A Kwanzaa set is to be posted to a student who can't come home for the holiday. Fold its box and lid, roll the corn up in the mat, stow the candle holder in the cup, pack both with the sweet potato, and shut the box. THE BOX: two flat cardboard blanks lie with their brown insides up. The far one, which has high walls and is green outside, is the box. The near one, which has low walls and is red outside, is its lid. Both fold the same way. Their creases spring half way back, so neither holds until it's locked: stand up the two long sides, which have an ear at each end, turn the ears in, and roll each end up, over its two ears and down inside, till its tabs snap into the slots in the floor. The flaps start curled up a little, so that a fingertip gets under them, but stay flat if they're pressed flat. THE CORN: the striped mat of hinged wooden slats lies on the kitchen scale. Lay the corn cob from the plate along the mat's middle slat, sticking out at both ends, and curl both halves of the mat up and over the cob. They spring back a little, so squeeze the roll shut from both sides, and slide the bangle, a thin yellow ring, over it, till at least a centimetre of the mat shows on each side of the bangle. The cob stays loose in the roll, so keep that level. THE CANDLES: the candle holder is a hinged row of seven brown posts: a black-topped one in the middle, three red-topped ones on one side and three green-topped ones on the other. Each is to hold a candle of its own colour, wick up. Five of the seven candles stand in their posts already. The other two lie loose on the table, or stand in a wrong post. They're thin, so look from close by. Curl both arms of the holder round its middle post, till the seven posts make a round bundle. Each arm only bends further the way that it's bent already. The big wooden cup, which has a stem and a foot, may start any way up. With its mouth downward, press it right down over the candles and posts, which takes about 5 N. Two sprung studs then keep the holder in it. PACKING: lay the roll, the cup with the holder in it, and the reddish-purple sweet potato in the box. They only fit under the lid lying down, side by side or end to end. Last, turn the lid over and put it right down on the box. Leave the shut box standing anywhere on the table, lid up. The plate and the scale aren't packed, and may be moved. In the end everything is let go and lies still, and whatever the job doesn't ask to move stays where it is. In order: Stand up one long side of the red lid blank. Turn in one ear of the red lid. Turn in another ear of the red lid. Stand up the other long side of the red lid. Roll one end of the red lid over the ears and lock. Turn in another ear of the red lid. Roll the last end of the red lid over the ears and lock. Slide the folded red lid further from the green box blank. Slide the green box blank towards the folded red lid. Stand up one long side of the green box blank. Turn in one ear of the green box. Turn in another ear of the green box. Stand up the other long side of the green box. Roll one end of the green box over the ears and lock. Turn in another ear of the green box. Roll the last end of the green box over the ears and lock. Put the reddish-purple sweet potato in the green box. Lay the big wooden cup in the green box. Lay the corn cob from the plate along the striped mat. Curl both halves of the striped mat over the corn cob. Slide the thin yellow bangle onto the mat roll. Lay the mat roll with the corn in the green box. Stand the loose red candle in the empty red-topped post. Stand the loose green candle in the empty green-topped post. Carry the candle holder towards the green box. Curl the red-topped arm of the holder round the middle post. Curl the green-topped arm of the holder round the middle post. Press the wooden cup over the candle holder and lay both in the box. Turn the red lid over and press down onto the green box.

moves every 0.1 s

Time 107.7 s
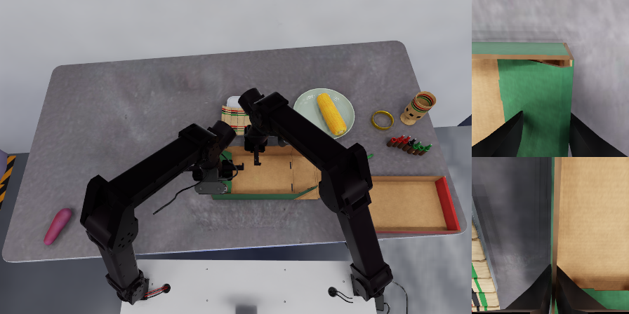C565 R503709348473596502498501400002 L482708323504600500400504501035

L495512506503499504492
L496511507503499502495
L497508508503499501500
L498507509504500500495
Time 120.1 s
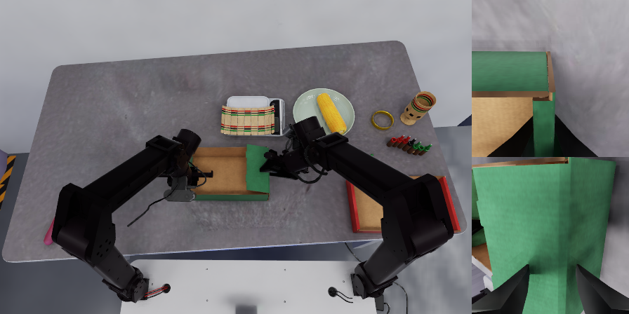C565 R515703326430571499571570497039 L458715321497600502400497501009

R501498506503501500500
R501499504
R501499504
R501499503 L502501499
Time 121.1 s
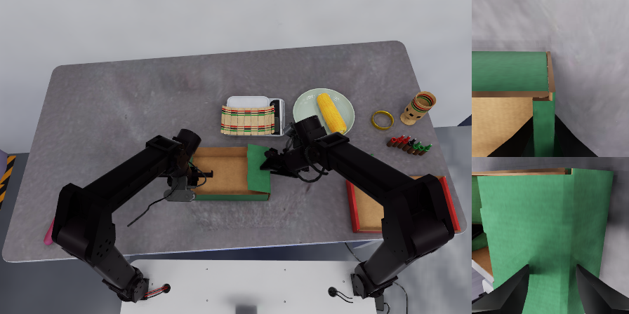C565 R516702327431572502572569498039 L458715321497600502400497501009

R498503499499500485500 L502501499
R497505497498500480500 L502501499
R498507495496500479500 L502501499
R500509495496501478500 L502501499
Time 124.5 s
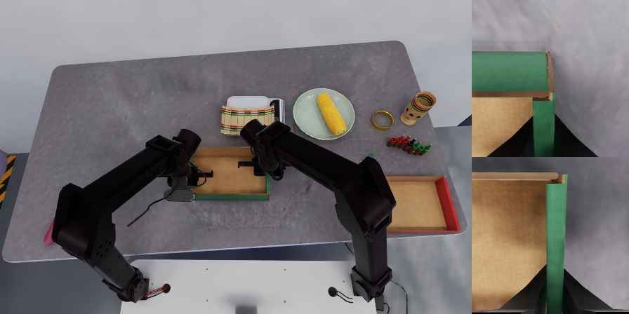C565 R518714328498600502600502498008 L458715321497600502400497501009

R502503496498500499514 L502501499500499500514
R502503496498500499508 L502501499500499499509
R502502497498501499506 L502500499500499499506
R500496503 L506496505502499497500
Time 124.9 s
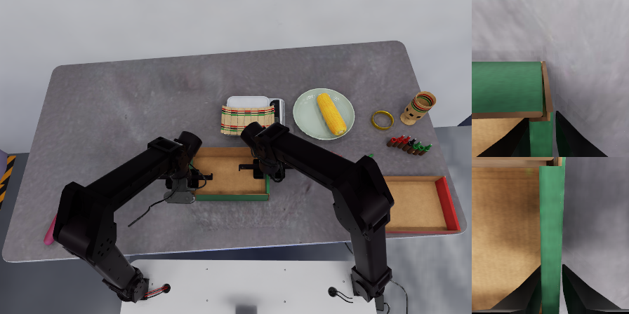C565 R519716326499600498600501498016 L457717320494600500400494501017

R499496504 L505496505502499497500
R500497503 L504497504
R500487503502500500509 L504486503501500498508
R500478502501500500509 L503476502501500499508
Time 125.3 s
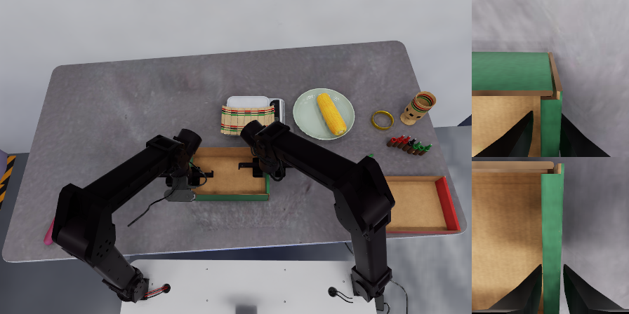C565 R519715327498600499600501498018 L458715321497600502400497500020

R502463501501500500510 L499462498500498500509
R504454499501500499506 L495455495498496501505
R512460500502501499522 L486464492498490501519
R518472501503502498520 L478478490498484500517
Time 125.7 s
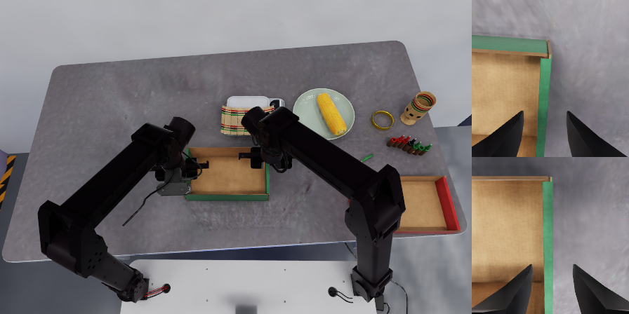C565 R520698328498600502600502497039 L456698321497600503400498492039

R523484503504502497532 L473489489498479500521
R524486505506501497522 L473493489499478500513
R528489507508502497527 L473496489499478500513
R532491509509502497517 L473498490499477500508
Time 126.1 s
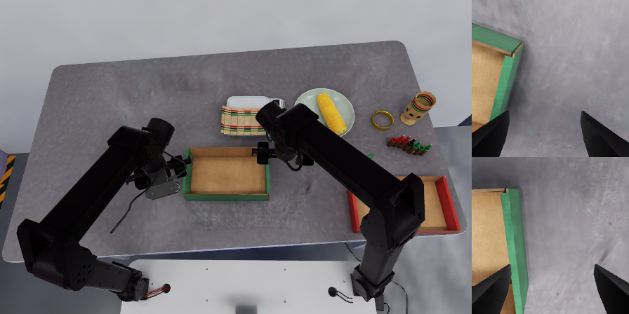C565 R530693330501600509600499493074 L446695318497600502406498465059

R535494512511502497516 L475499491499479500507
R537495513512502497509 L477500492499481500500
R529496512510502497505 L483500493499485499500
R529498512510502497500 L485501494499486499500
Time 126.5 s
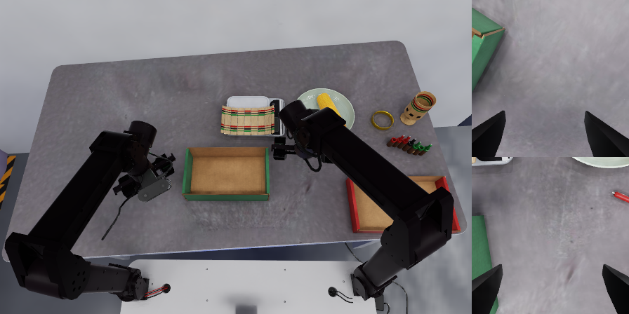C565 R542692333505598520599497489084 L439695316496600502416498446063

R532500512511502497500 L485501494499486499500
R537499514513503497500 L483501493499485500500
R523498511509501498500 L489501495499490500500
R522498511509501498500 L489501495500491499500
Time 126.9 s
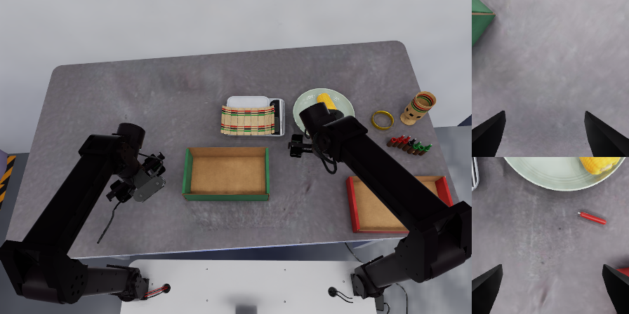C565 R554692336509595531599495484084 L433695315496600501426498433063

R528499511510501498500 L486501494500488499500
R537497514512503497500 L483500494500486499500
R523497512509501498500 L490501496500491500500
R523497512509501497500 L490501496500491500500
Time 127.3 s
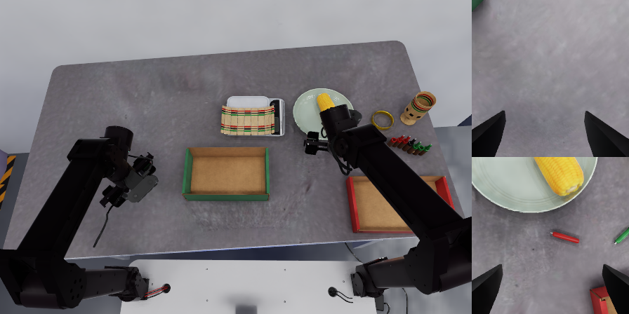C565 R566693340513590541598495480084 L427695313497600501437498423063

R529498512511501497500 L487501495500488499500
R537497514513503496500 L483501495500485499500
R523496512510501498500 L490501496500490499500
R522496512509500498500 L490501496500491499500
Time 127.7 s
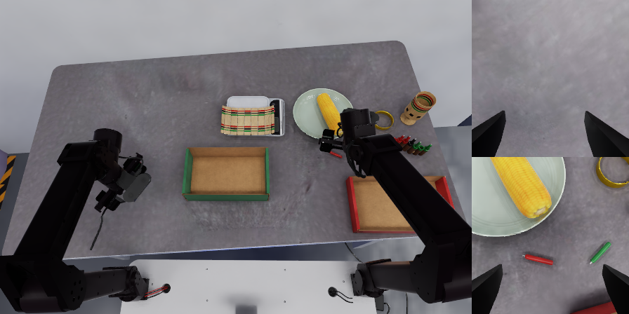C565 R577693343518585550597494475084 L422695312497600500449499414063

R528496512511501497500 L487501495500489499500
R535496514513502497500 L484501495500486500500
R522495512510500498500 L490501496500490499500
R522495512510500498500 L490501496500490499500
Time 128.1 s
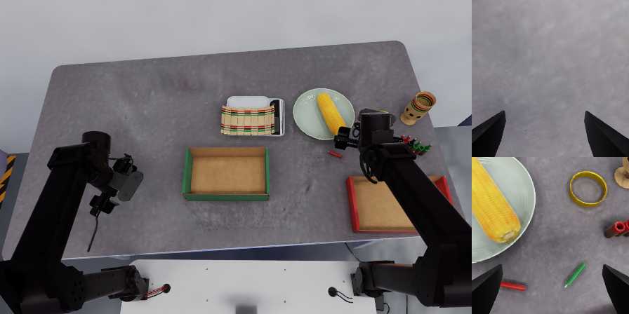C565 R588693346523579557595494471084 L417695311497600500460499408063

R527496513511501498500 L487501495500488499500
R535495514513502497500 L484501495500486499500
R522494512510500498500 L490500496500491499500
R522495512509500498500 L491501496500491499500
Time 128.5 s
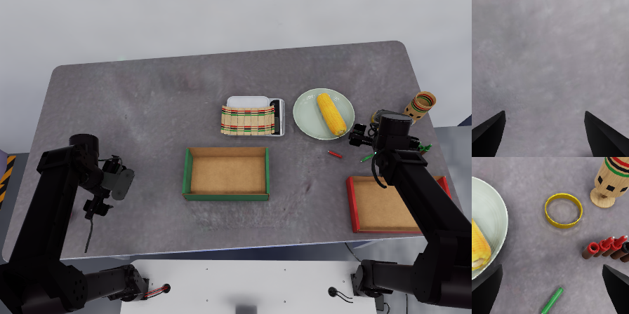C565 R600693349527571565594495466084 L411695310497600500475499403063

R528497513511500497500 L488501495500488499500
R535497514512501496500 L484501494500485499500
R521495512510500497500 L490501496500490499500
R521493513510500497500 L491501496500491499500
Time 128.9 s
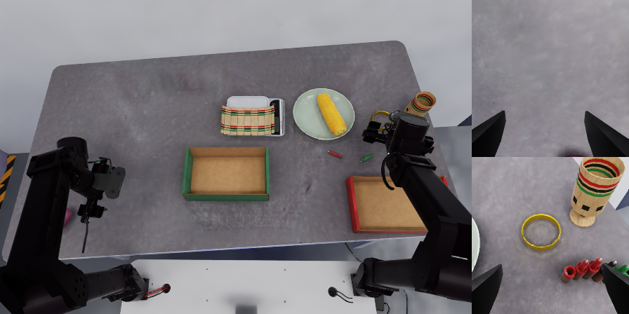C565 R611693353532563571593496462084 L406695308497600500490499400063

R528495513511500497500 L488501496500489499500
R536496513513501496500 L484501495500486499500
R523495510510500497500 L490500497500490499500
R521493512510500497500 L491500497501490499500
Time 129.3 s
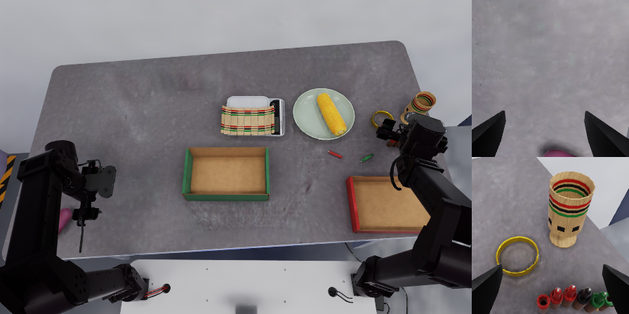C565 R622693356536554576591498458084 L401695306497600499504499400063

R527494513511500497500 L488499497501488499500
R536494513512502496500 L484499496501486500500
R523492511510500496500 L490499499501491500500
R507492508506498497500 L486499498501488499500
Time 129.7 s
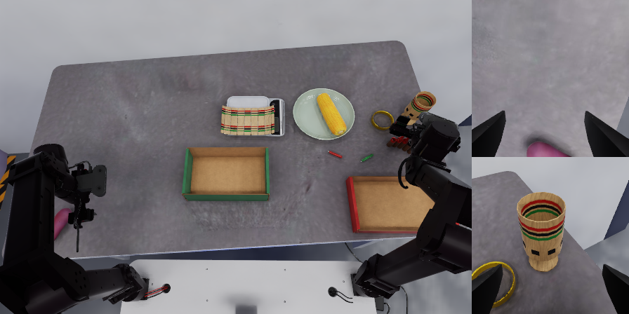C565 R632693359540545580589500455084 L396695305498600498519499402063

R498494506503497499500 L478499496502482499500
R498496504 L474499494502478500500
R498497503 L475499495502478500500
R498498502 L474499496502478500500
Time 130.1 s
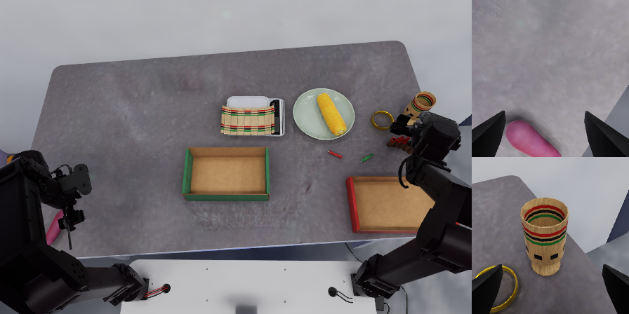C565 R632692360539544581590500456084 L387695302498600498541499409063

R499498502 L473500495502478500500
R500499501 L473500495502478500500
R500499501 L473500496502478500500
L474501496502478499500
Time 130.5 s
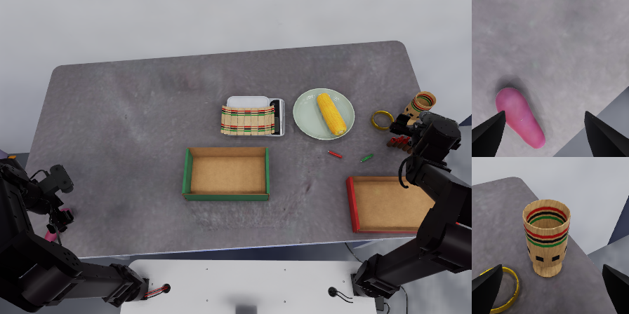C565 R632692360539543582590501457084 L375695298499600498568499427063

L474501496502477499500
L475502496502479500500
L479503497502482500500
L483503498502486500500
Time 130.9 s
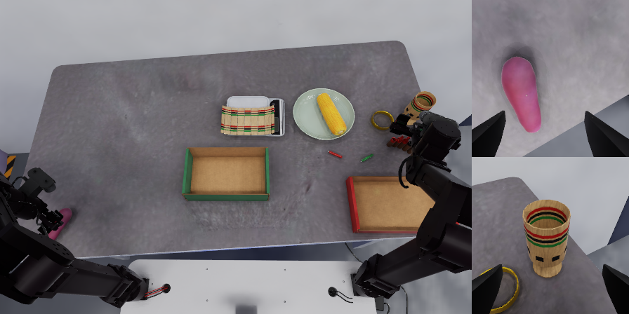C565 R632692360539543582590500457084 L367696295500600498583499444063

L489501501502491501500
L491501502502493501500
L490501501502493501500
L489501500502493500500
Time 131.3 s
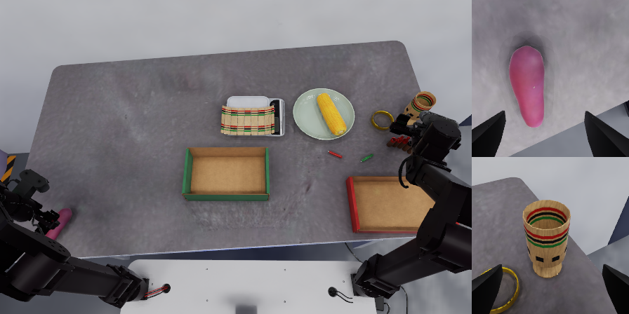C565 R632692360539543582590500457084 L363697294500600498589499455063

L490501501502493500500
L492501501502494500500
L492502501502494500500
L492501501502494501500
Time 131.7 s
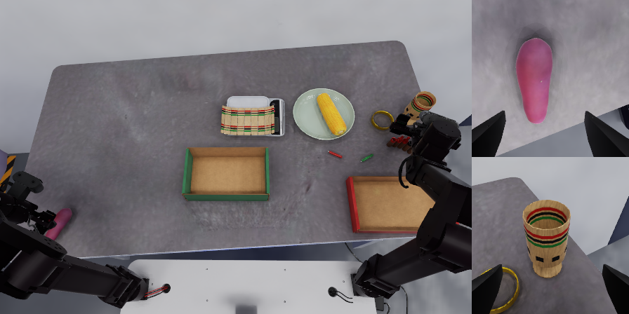C565 R632692360539543582590500457084 L360698293500600498592499461063

L494501502501496501500
L496500503
L497499502
L498499502
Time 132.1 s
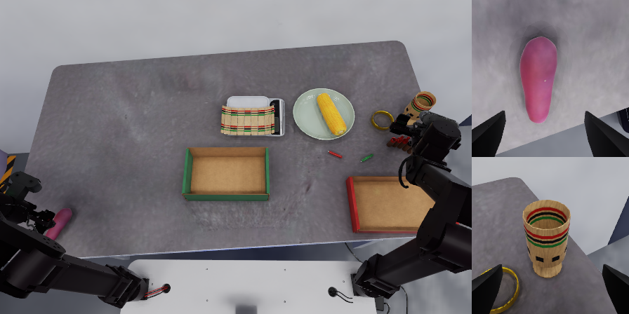C565 R632692360539543582590500457084 L359698293500600499593500464063

L498499502
L498499502
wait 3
R504509511 L498514502
R509517523 L496528502501501500500
R508517521 L497529502
R509514520 L496525502
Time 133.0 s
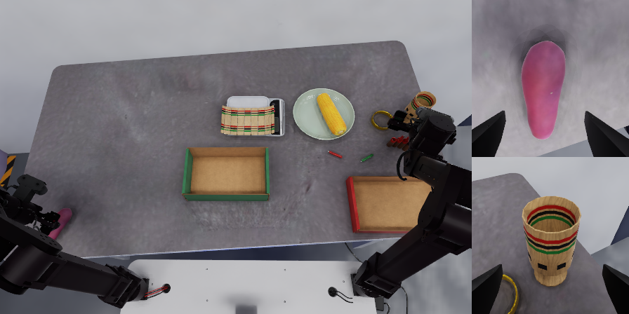C565 R634697366538544582591501458084 L358705294500600499593500464063

R510513521 L497524502501502500500
R508514518 L499522501
R507511514 L499518501
R508507513 L500516501
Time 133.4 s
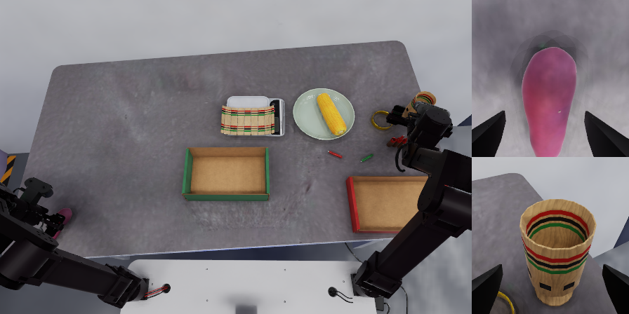C565 R637702374537543582591500458084 L356713294499600500593501463063

R508506511 L501515500
R505504505 L502510500
R504505503 L502505500500500499482
R504505504 L502502500500500499482
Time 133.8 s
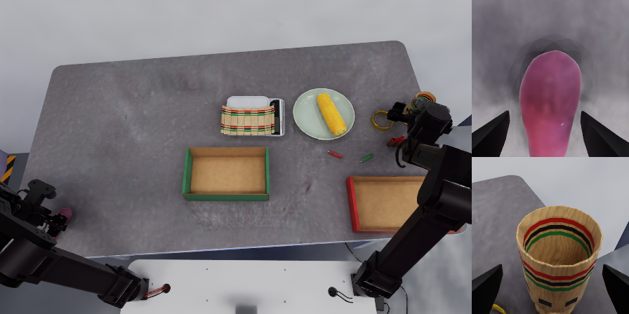C565 R638703378537542582591500458084 L356716294499600500593501463053

R505506505 L502502500500500499489
R505506505 L502501500
R505506504 L502501500
R504506503 L502501499
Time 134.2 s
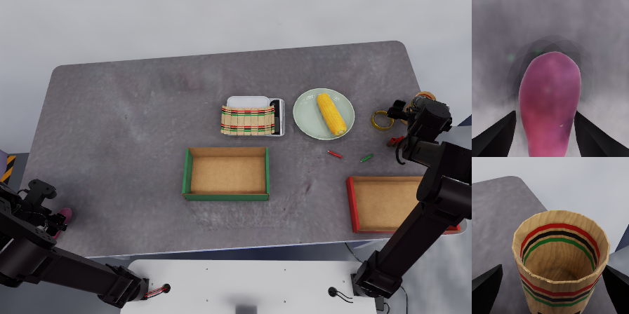C565 R639704380538542583591500458084 L356716294499600500593501463047

R503505501499502500481 L502501499500500499480
R502505499499502500482 L501501499500500500480
R502504499500501500488 L500500500500500500487
R502503499 L500500500500500500488
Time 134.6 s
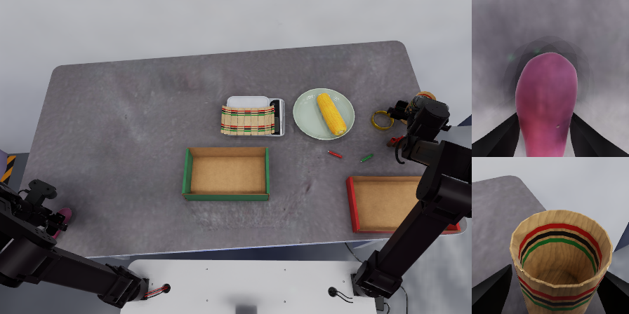C565 R640704381538542582591500458068 L357717294499600500593500463039

R501502498 L500500500500500500488
R502503498 L500500500500500500488
R501502498499501501478
R501501499500501501478
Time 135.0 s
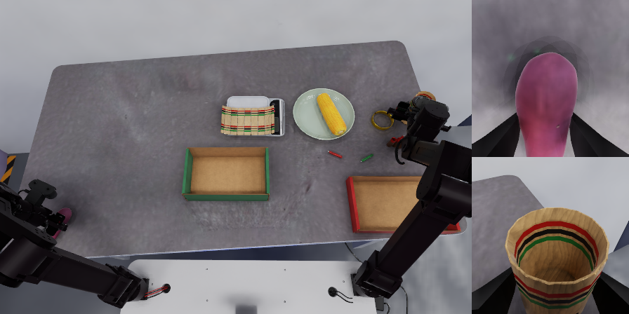C565 R640705380539542582590500457058 L357717294499600500593500463039

R501501499500501501486
R500501499500500500490
R500501500499500500490
R500501500499500500490
hold
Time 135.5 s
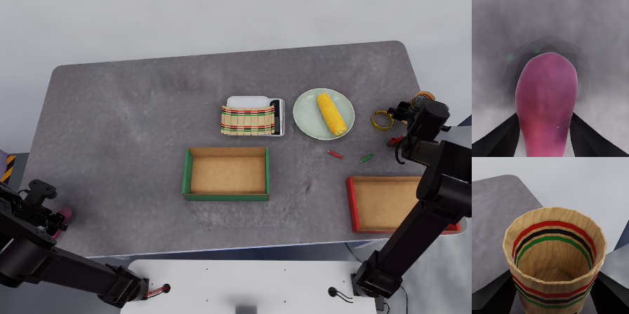C565 R640705380539542582590500457057 L357717294499600500593500463038

hold
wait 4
R500495499 L500485499
R500488499 L501470499
R500483499 L500459500
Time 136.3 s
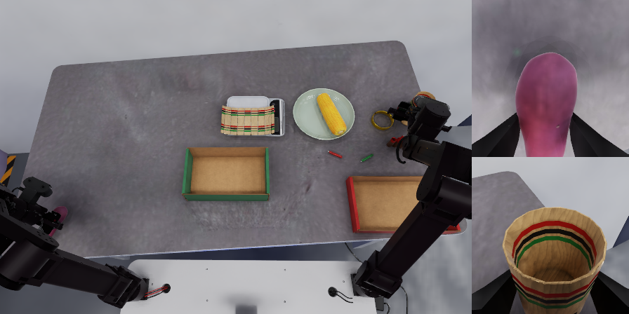C565 R640704380538545581590500457057 L356710295498600501593502463038

R500483501 L501471499
R497476499502499498490 L510471500
R493471495501497497490 L518465501
R487467491500495496490 L528469505500498499490
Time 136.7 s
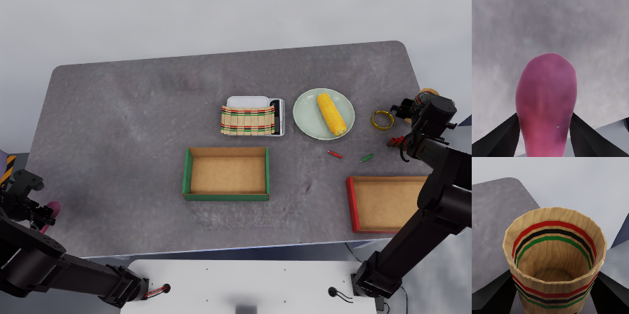C565 R639697377538545581591498458057 L360698296498600501593502463038

R483470489498494495490 L535482506499497499490
R483477490498494496490 L533491505499497498490
R484479491498494496490 L533495505499496499490
R485481491498494496490 L535498506500496500490
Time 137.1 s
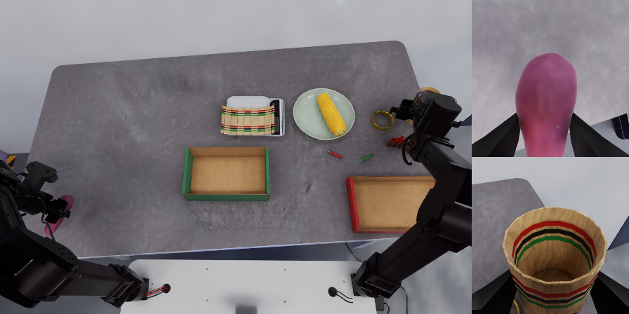C565 R634690373536547581593492463057 L373694299500600500594500465038

R484480491498494496490 L538500507500496499490
R488484495500495497490 L525500505500496500490
R488486494499494497490 L525500505500496500490
R486487492499494496490 L531499506500496500490
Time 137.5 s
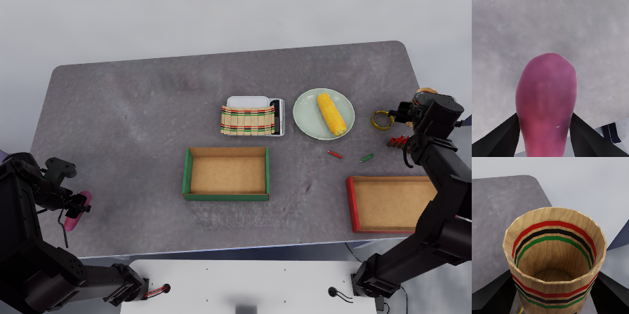C565 R630686369533549580594487469057 L385695301501600500595499468038

R484485491498493495490 L537499508500496500490
R488487495500494496490 L525499505500496500490
R488489495499494496490 L525500504500496500490
R487491493498494496490 L531499506500496500490
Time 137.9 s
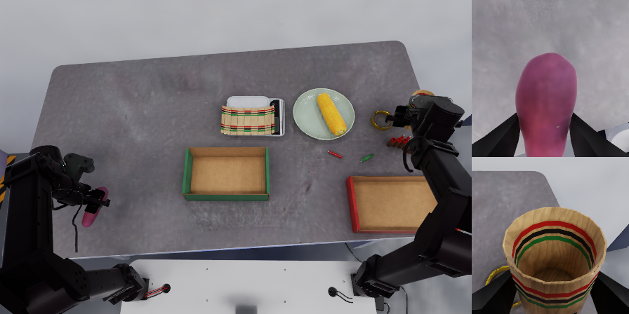C565 R625684365531551580595482475057 L397695304503600500596498471038

R484489492498493495490 L537499508500496500490
R488490495500494497490 L525499505500496500490
R488492495499494497490 L524500505500496500490
R486493493498493496490 L530499506500496501490
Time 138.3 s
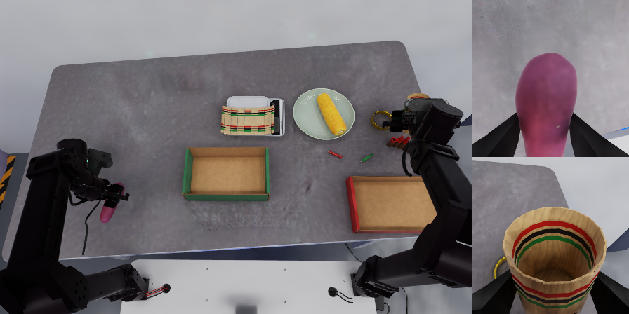C565 R622682362528554580596477482057 L408695306503600499596496474038

R484493491498492495490 L536499508500496500490
R488493495500494496490 L524499506500496501490
R488493495499494496490 L524499506501495501490
R486493494499493495490 L530498508501495501490
